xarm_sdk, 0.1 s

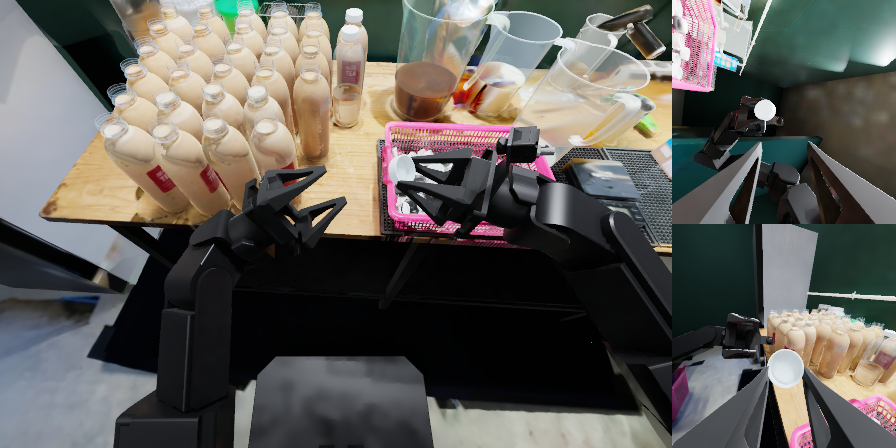R 454 -76 233, 38 93 0, 92 -38 8, 37. L 429 31 233, 30 -87 40, 21 47 86, 52. Base. Camera 218 23 508, 50 -1 -86, 0 -100 1
right.set_servo_cartesian([453.5, -76.4, 232.8, 91.3, -85.6, 156.5])
right.set_gripper_position(313)
left.set_servo_cartesian([429.1, 31.1, 233.2, 65.1, 18.8, 10.3])
left.set_gripper_position(442)
base.move(0.0, 0.0, 0.0)

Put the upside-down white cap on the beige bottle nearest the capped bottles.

right.set_servo_cartesian([437.9, -47.9, 247.2, 14.5, -81.8, 231.8])
right.set_gripper_position(217)
left.set_servo_cartesian([428.1, 28.3, 233.8, 63.5, 20.0, 8.4])
left.set_gripper_position(439)
